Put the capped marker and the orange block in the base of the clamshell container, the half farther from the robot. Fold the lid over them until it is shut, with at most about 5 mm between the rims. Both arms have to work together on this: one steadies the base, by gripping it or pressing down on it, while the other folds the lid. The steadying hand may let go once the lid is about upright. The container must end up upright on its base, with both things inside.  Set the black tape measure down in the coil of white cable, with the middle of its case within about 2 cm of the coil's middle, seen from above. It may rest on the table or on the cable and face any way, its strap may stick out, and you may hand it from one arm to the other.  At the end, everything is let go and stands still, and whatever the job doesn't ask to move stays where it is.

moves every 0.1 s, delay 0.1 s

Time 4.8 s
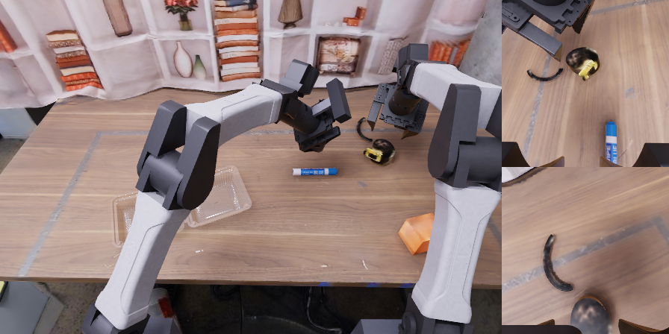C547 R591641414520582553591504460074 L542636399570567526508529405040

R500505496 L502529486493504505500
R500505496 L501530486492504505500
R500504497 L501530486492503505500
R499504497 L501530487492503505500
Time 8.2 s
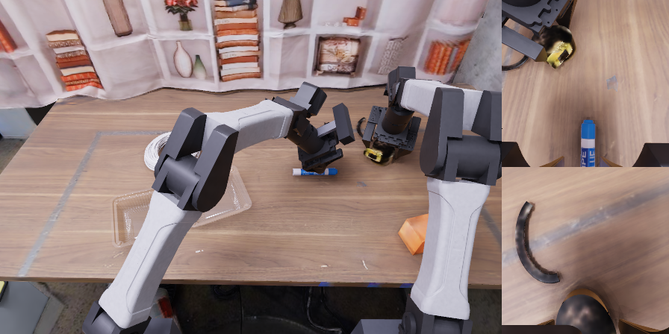C547 R590658410519590540591499458074 L544652393565574516501520402040

R500498503 L498518496496501502500
R500497503 L498518496496501502500
R500497503 L498517496496501502500
R500497503 L498514497497501501500
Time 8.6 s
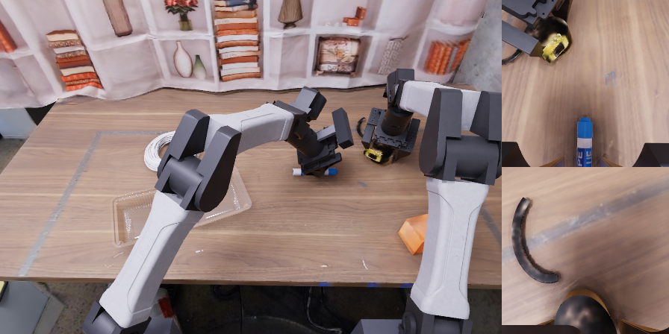C547 R590658409519590540591499458074 L543656393564575514501518402040

R501497503 L499510497
R501497503 L499508497
R501497503 L499507497
R500497503 L499507497
R500497503 L499507497
R500497503 L499507497
R500497503 L499507497
R501497503 L499507498
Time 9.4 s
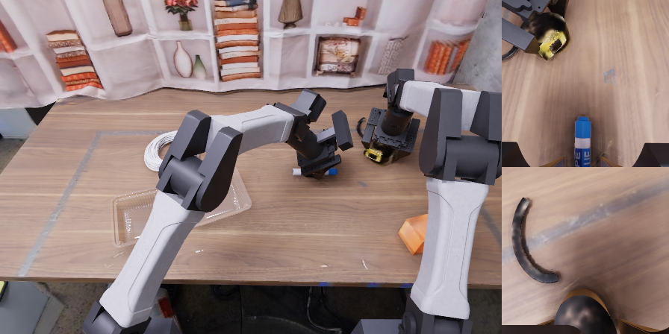C547 R590658409519590540591499458074 L544656393564575514500517402040

R501497503 L498507498
R501497503 L498507499
R500497503 L498507499
R501497503 L498507499
R501497503 L498507499
R501497503 L498507499
R500497503 L498507499
R501497503 L498506499
R501497503 L498506499
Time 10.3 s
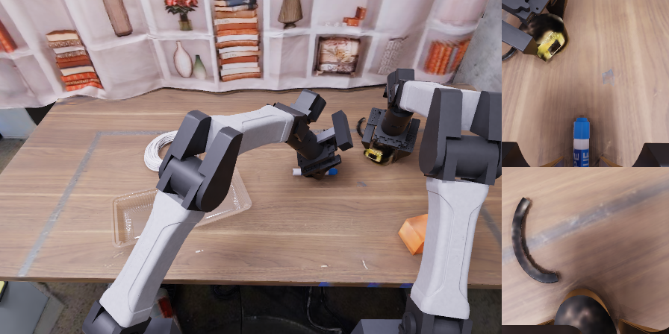C547 R590658409519590540591499458074 L544656392565575513500517401040

R501497503 L498506499
R500497503 L498506499
R500497503 L498506499
R501497503 L498506499
R501497503 L498506499
R501497503 L498506499
R501497503 L498506499
R501497503 L498506499
R500497502501500500471 L498506499499499502460
R500498502501500500471 L498506499499499502460
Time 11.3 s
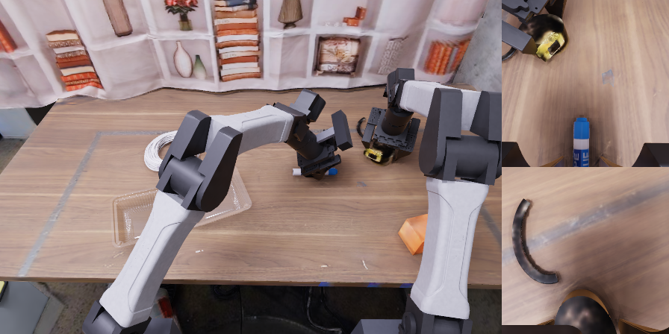C547 R591657410519589540591499458062 L544657392565575512500516401027

R500499501501500500484 L498505501500499502474
R500499500500499500489 L498503502501499502485
R500499500500499500489 L499503501501499502485
R500499501500499500489 L498503502501499502485
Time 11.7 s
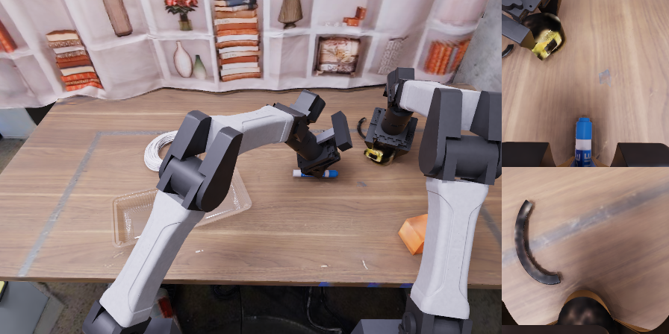C547 R590657410519589540591500458058 L544657391565575511499515401016

L499490504503499500490
L500476506505499499490
R500485503504499500490 L501456506508499496490
R501471505507499499490 L502437508511498494490
R501450506512499499490 L498416507515498491490
R501451506511499499490 L498417507515498491490
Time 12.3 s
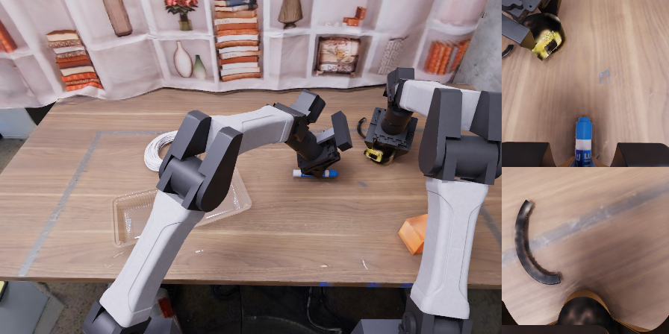C547 R590657410519590540591500458058 L544655391566575511499515401016

R501452506511499499490 L499424508514498491490
R501436507515499498490 L498417510517499489490
R490435501514500498490 L483430505514496492490
R479433495514501499490 L469435500512494493490
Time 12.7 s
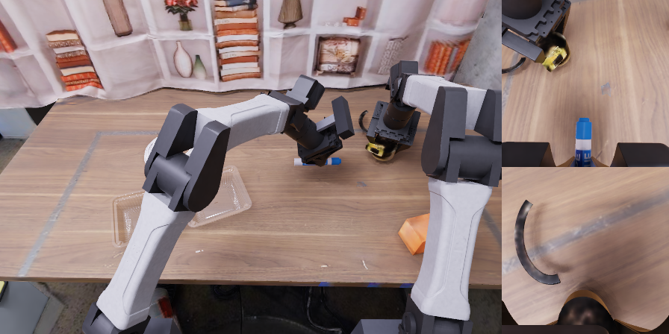C547 R591650411520587545591501458058 L542644390569571515500521402016

R473438490513503499490 L463436502512492494490
R462455484509503500490 L460440505513491494490
R457471480506503501490 L460447506513491494490
R457481477503505502490 L459454503512492495490
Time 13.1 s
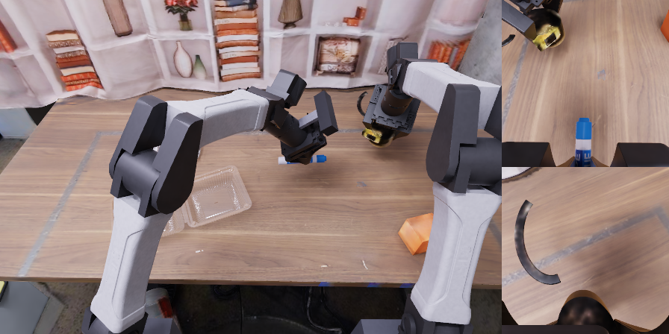C547 R581638409521583552590504457058 L530638387568571520506521402016

R472484482503505502490 L471457505512494495490
R474480483504506502490 L471457506513494495490
R472476481505506502490 L469457504513494495490
R466474477505506501490 L462458500513493496490
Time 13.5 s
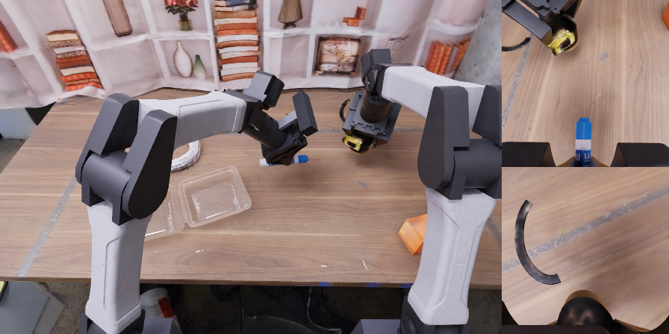C547 R570641404522585548589503454058 L519638384566572523511521403016

R473474482505505501490 L471457505513494495490
R469476482505504502490 L471457506513494495490
R470479481505506502490 L469459504513494496490
R466481476504507502490 L461463499512494497490
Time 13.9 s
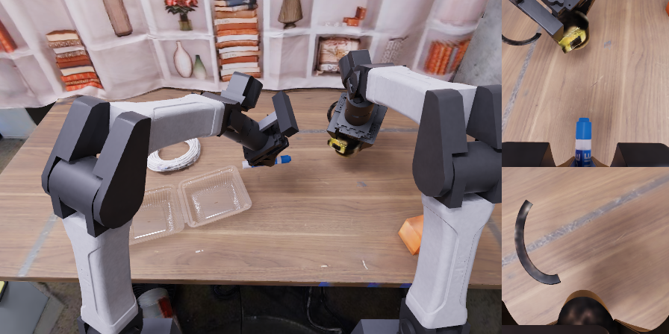C547 R559639399522585548588504452058 L508637383564571528517522404016

R476480480504506502490 L470463501511495496490
R472482480504505502490 L470464502512495496490
R472483480504506502490 L469467499511495496490
R467485477503507502490 L462470495510495497490
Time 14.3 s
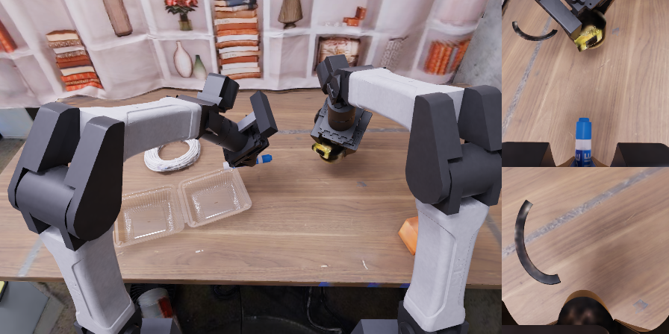C547 R549639395523586546586504449058 L497636381562572532523523405016

R476485481503505502490 L472468499510496497490
R475492482503505503490 L473472501511497497490
R479497485504506503490 L475479498510497497490
R480502486503506503490 L474484495509497497490
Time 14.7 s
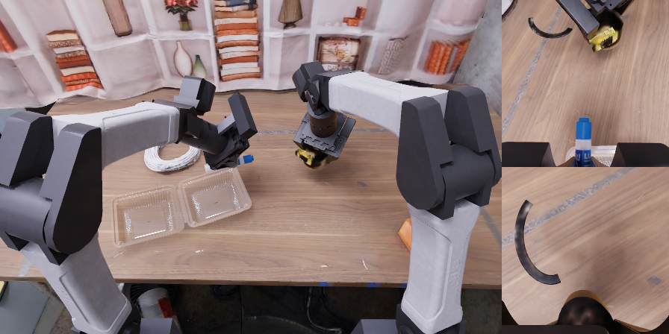C547 R539640390524587544584505446058 L487636380559572536528524407016

R482503488503506502490 L476482500510497497490
R485499492503504502490 L484475505512498497490
R489502493503504502490 L490472507513499497490
R493505494502504501490 L493473507513500497490
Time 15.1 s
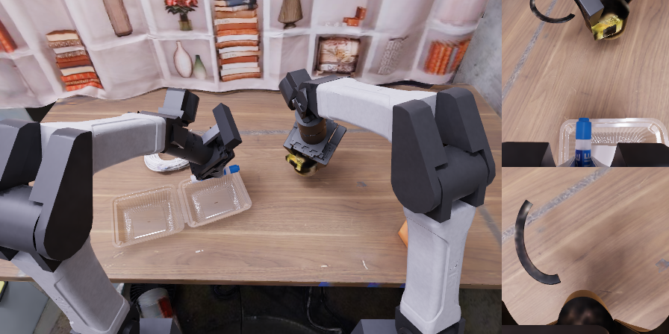C547 R533642388523586545582507443058 L479640378557573537531522408016

R494507494501503500490 L493475507512500497490
R493507496 L492476507512499497490
R492508496 L493475507512499497490
R493508496501502501490 L494475507512499497490
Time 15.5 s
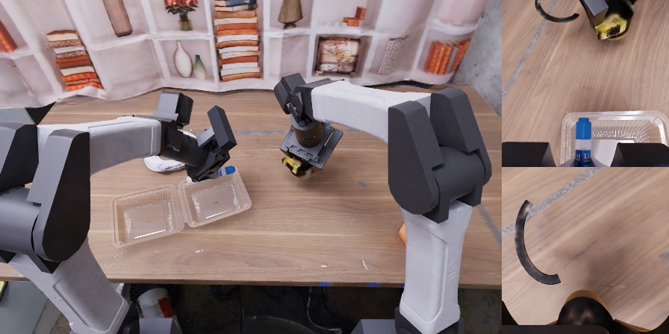C547 R531644386524587544581507442058 L477642378557573538532522408016

R494508496 L494474507512499497490
R494508497 L495473507512500497490
R495506498 L497472507512500497490
R496504500 L499471508512500497490
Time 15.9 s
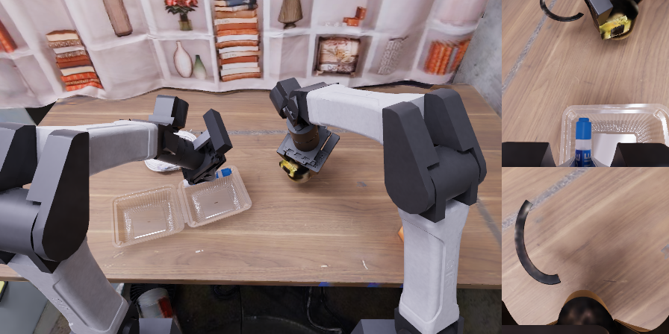C547 R530646385525587542580506441058 L475643378557573539533522408016

R497502500 L500470507512500498490
L501470507512500498490
L501470507511500498490
L501471507511500498490
L500471507511500498490
